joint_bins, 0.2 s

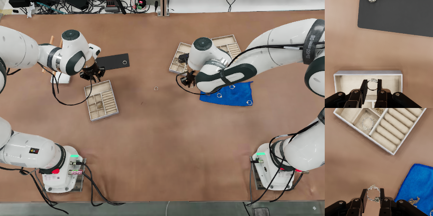R joints 24 20 20 -129 -15 148 41, 389 -142 71, 2 -1 -100, 25 -97 1, 26. L joints -11 8 -7 -145 5 152 -39, 431 388 68, -2 2 -100, 29 -96 -2, 21. Camera -113 14 1035, 35 1 -93, -1 -100 -1

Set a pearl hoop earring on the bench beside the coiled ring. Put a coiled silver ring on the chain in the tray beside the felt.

145 141 124 149 128 120 155 0 122 108 122 100 121 136 123 0
